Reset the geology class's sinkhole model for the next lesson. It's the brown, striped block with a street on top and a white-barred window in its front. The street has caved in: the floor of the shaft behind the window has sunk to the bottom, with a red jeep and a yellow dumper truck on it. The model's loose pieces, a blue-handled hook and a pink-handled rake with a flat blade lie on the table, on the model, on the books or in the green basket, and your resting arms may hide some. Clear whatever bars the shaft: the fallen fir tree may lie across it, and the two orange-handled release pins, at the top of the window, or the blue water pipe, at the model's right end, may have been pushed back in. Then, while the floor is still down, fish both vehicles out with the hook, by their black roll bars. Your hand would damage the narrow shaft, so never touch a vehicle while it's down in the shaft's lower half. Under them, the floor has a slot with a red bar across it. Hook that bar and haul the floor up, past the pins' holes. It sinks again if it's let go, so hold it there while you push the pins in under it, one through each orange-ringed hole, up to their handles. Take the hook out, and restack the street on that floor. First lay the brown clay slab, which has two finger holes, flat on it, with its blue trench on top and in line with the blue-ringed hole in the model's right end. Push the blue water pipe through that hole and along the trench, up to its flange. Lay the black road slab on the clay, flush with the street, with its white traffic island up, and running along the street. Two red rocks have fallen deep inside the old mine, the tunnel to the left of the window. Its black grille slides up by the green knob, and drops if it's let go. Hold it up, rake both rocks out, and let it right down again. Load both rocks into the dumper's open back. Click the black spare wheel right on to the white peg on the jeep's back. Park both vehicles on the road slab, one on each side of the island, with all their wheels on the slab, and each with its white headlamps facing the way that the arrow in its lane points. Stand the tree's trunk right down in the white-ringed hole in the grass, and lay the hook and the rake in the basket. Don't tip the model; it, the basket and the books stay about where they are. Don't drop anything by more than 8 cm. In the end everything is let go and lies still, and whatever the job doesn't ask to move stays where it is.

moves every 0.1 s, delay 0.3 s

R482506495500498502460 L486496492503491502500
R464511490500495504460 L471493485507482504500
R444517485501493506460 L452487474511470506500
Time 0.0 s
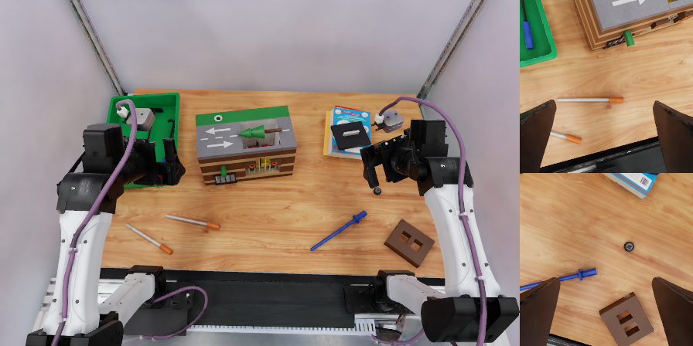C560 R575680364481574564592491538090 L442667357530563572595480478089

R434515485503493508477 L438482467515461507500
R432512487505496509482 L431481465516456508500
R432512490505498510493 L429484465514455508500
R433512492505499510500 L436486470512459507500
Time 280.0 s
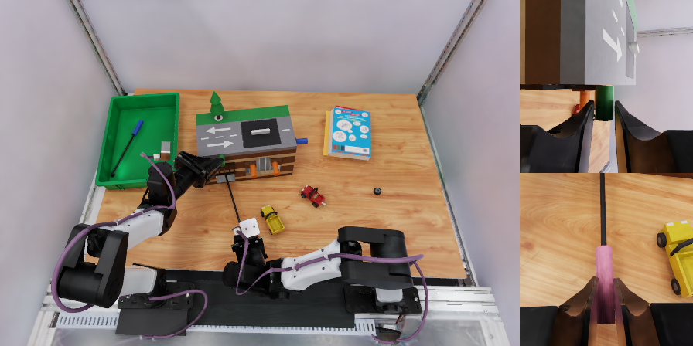C560 R485724336471532590595500530016 L469698382552517583526404504017

R490501522499503498490
R489501521499503499490
R488501520499503499490
R489501521
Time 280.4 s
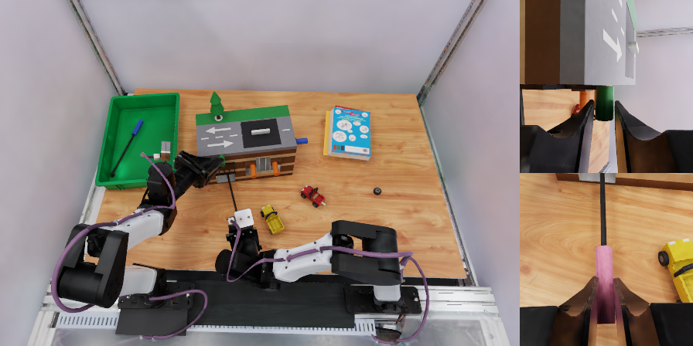C560 R482724343477532592597500525016 L469698382552517583526403504017

R490501521499502499490
R491502522
R490502522498501499490
R490503523498501499490
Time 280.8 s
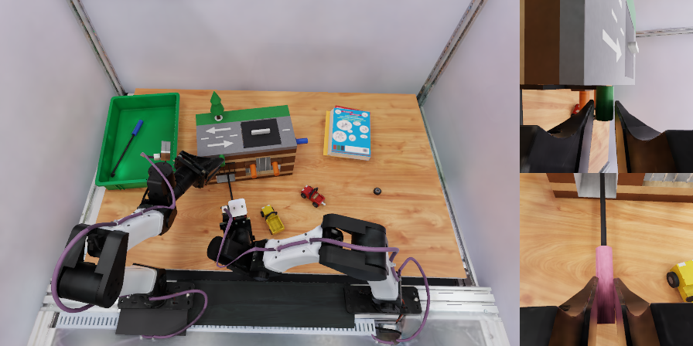C560 R478723350481532593598500521015 L469698382552517583526403504017

R490503523
R491505521498500498490
R492507518498500498490
R495511511
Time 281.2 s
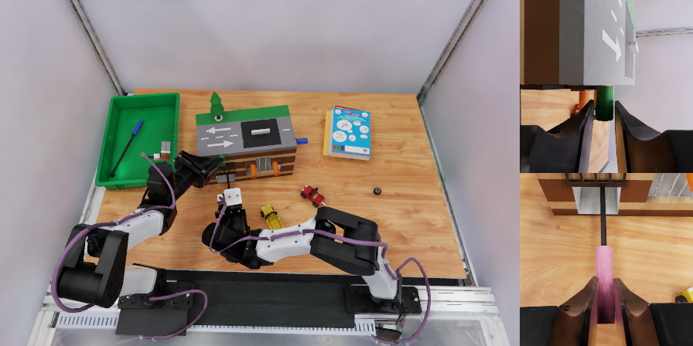C560 R475723358484532593599500517015 L469698382553517583526403504017

R497516504
R499518500
R499519499
R499518499
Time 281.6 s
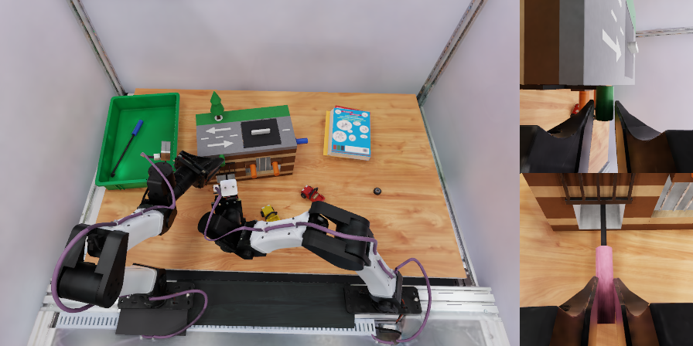C560 R473725363486532594599499515015 L469698382553517583526403504017

R499517499
R500513498
R500510498
R501507498
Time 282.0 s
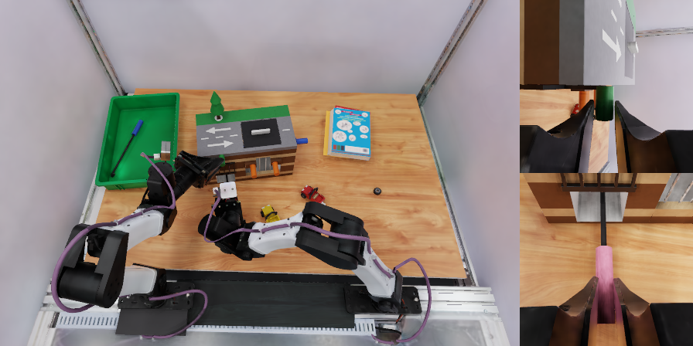C560 R473729363486533594599498515016 L469698382553517583526403504017

R501507498
R502507498
R502507498
R502508497
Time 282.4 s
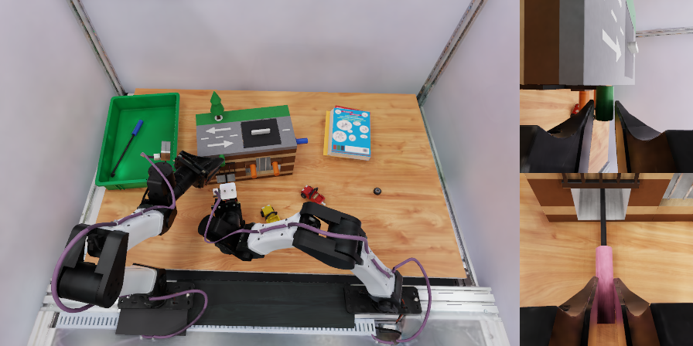C560 R473730363486532594599499515016 L469698382553517583526403504017

R502507497
R501505498
R501504498
R501504498
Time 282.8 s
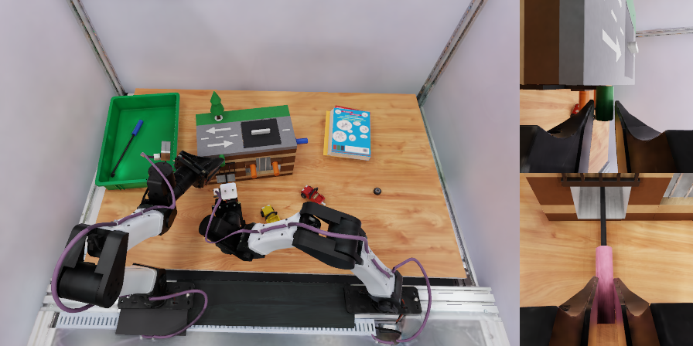C560 R473730363485533593599499516016 L469698382553517583526403504017

R501504498
R501503498
R501503498
R501503498
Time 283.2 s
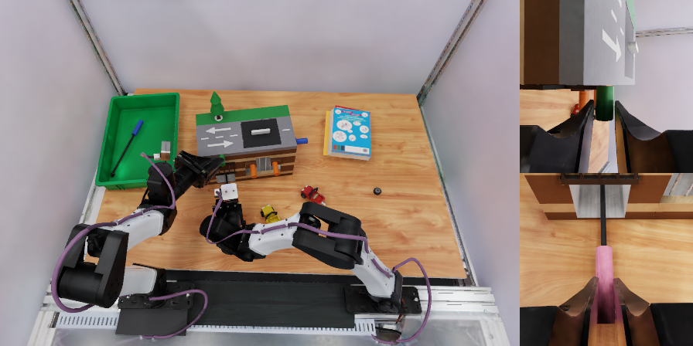C560 R473731363485532593599500516016 L469698382553517583526403504017

R501503498
R501503499
R501502499
R501502499
R501502499
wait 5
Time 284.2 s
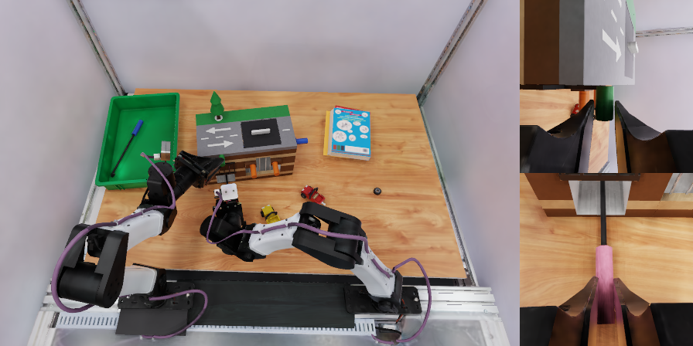C560 R473731363485534593599499517016 L469698382553517583526403504017

R501499493
R502500486
R504500479
R503497475
R501491472501501503490
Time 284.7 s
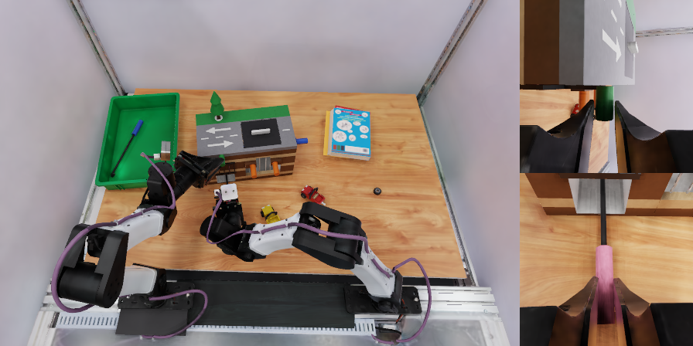C560 R474732363485534593599498517016 L469698382553517583526403504017

R502489472502502503490
R504489472502502503490
R505489473502503503490
R505489473502503503490
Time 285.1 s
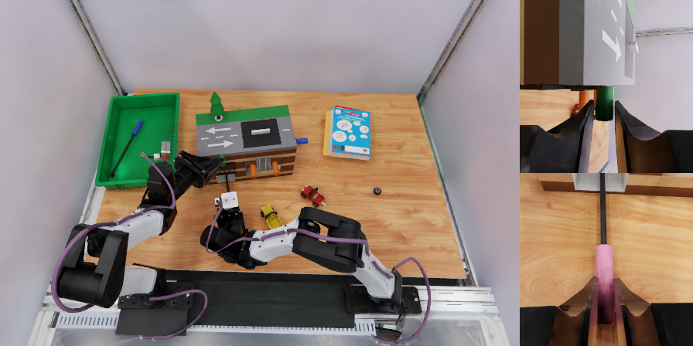C560 R475734355484536592598496519016 L469698382553517583526403504017

R505489473502503503490
R505489473502503503490
R505489473502503503490
R505489473502502503490
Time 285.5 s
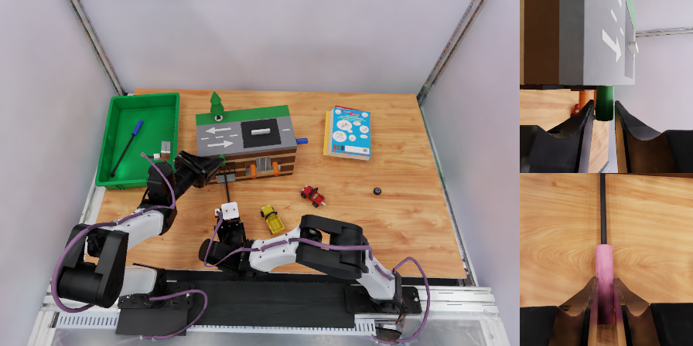C560 R476734347484537592598496519016 L469698382553517583526403504017

R504488474502502503490
R503488474502502504490
R503488474502502504490
R501489477502503504490
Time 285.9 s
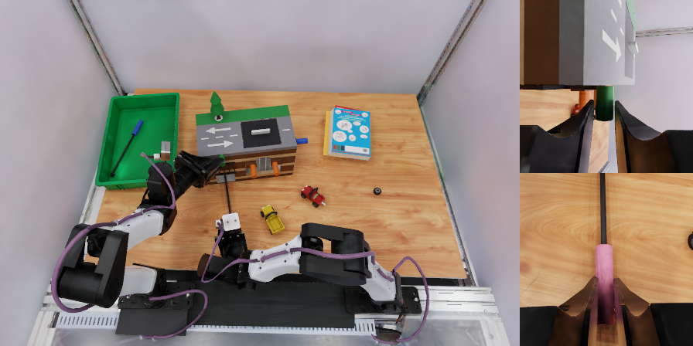C560 R477734340484537591598496518016 L469698382553517583526403504017

R498489479502503504490
R496490481502503504490
R495490483503503504490
R495492483503503504490
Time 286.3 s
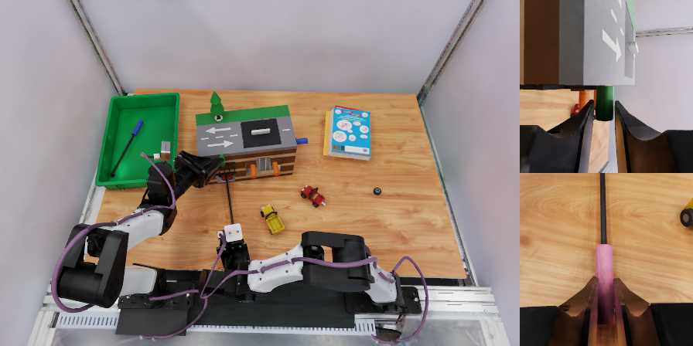C560 R479734333485538591598495518016 L469698382553517583526403504017

R495492483504503505490
R496492481504503504490
R496491480504502505490
R497491479504502505490
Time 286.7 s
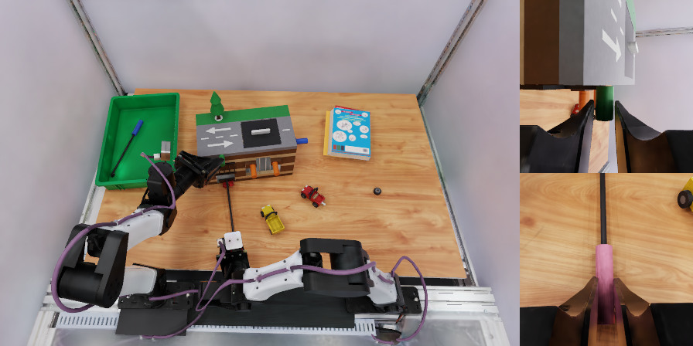C560 R479735327487539591598495517016 L469698382553517583526403504017

R498491478504502505490
R497491478504502504490
R497491479504501504490
R498491479504501504490
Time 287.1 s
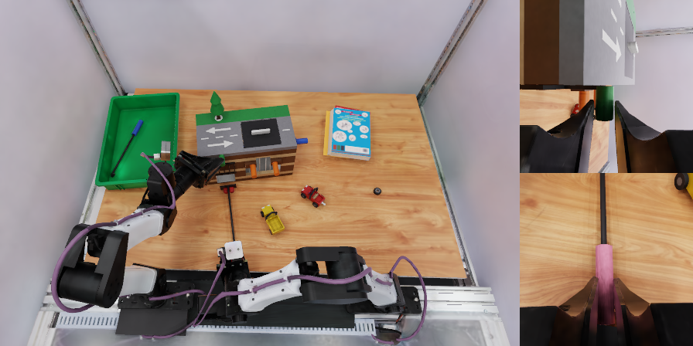C560 R480735321487539591599495516016 L469698382553517583526403504017

R498491479504501505490
R496491479504501505490
R496491480504500505490
R495489490503500505490
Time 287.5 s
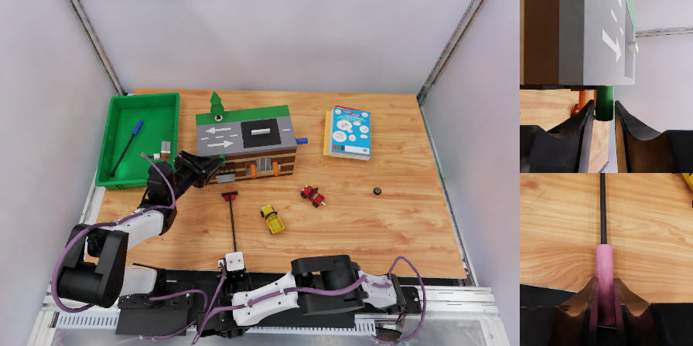C560 R481735314488539592599495515016 L469698382553517583526403504017

R493487499503500505490
R493479505503499505490
R494471507503498505490
R496462506503496505490
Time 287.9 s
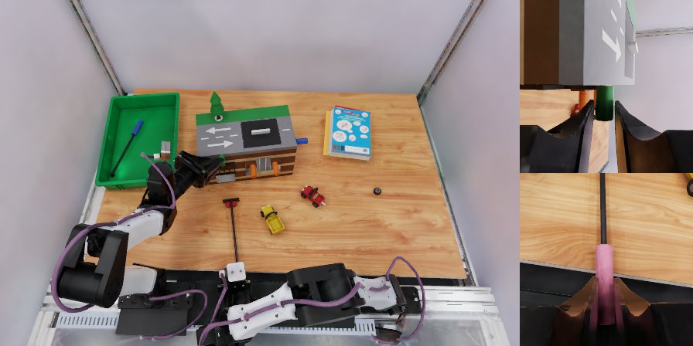C560 R482735310489538592599495514016 L469698382553517583526403504017

R498453506503495507490
R495453505503495508490
R493458505504496508490
R492470504504497507490
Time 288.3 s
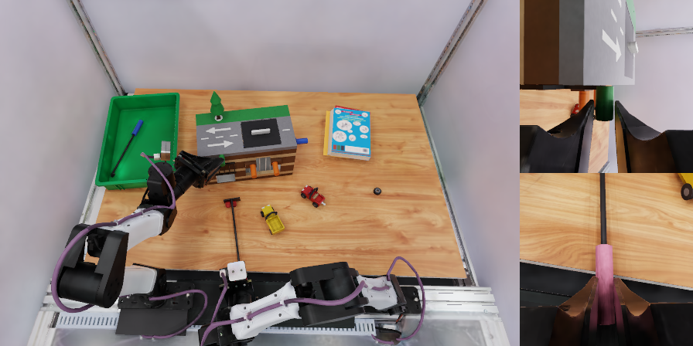C560 R484731310487539591598492517016 L469698382553517583526403504017

R493479505505498506490
R493482505505499506490
R491480504504500507490
R490479504504500508490
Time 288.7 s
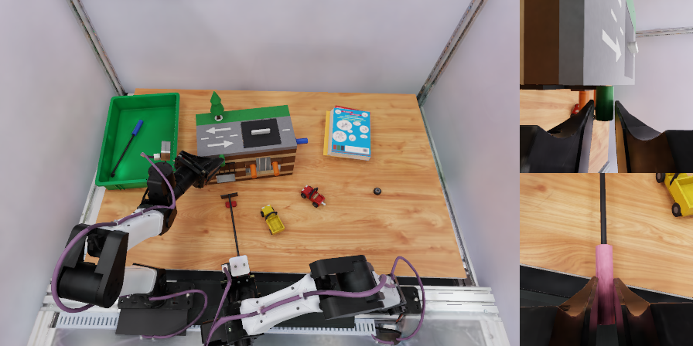C560 R485726310484540590598493520016 L469698382553517583526403504017

R490479504504500508490
R490479504504500508490
R491481504504500507490
R492485504504500506490
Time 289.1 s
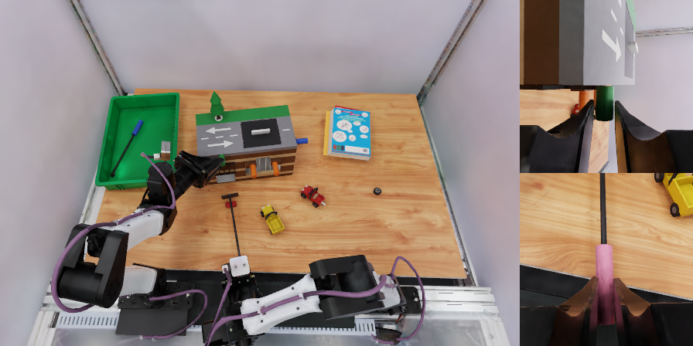C560 R485726310484540590598493520016 L469698382553517583526403504017

R493491502503500504490
R496496501
R498499500
hold
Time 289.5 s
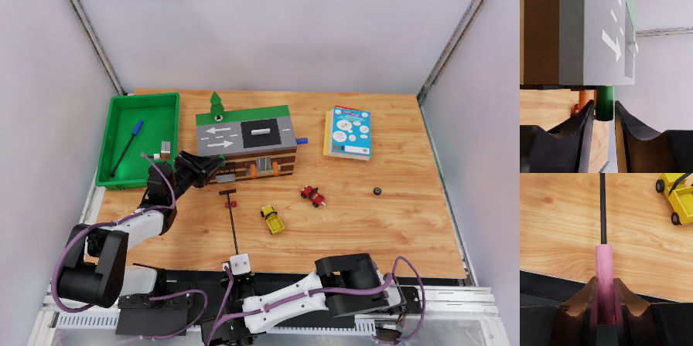C560 R483721311482536591598498520016 L469698382553517583526403504017

R500502500
R500502500
R500502499
R501502499
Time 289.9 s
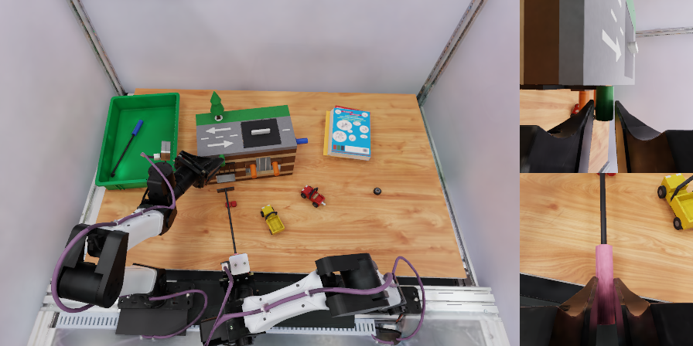C560 R482720311481535592598499520016 L469698382553517583526403504017

R501502500
R501502500
R501502500
R501502500
R501502500 L500508500
R501502500 L500516500
R501502500 L499525500
R501502500 L498529499
L497524498
L496520498
L496517498
L496516498
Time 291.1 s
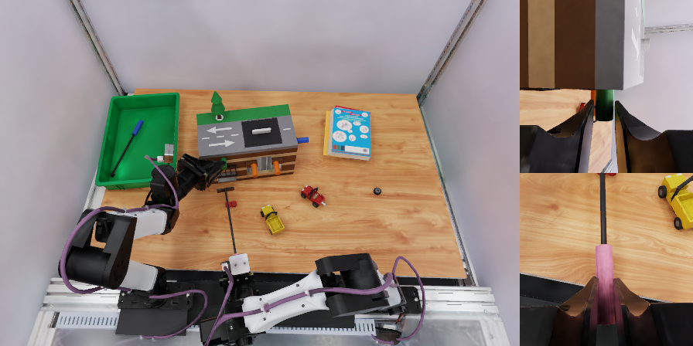C560 R482720311481535592598499520016 L470705382554517582525403504017

L496513498
L496511498
L496511498
L496509498
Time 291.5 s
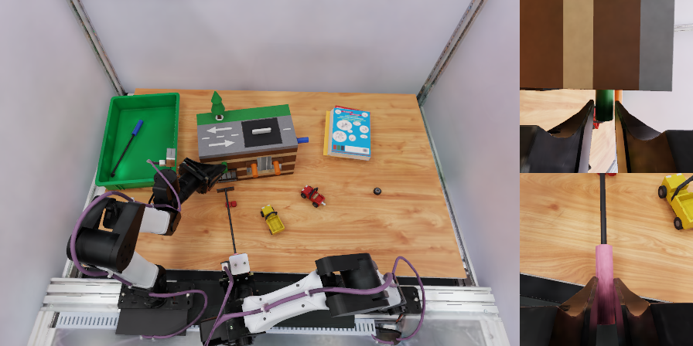C560 R482720311481535592598499520016 L470709382554517582525403504017

L496509498
L496509498
L496508498
L496506498
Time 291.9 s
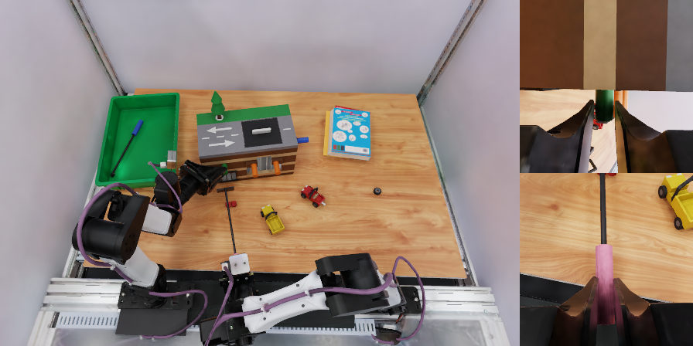C560 R482720311481535592598500520016 L470711382554517582525403504017

L496503498
L495503498
L495503498
L495504498
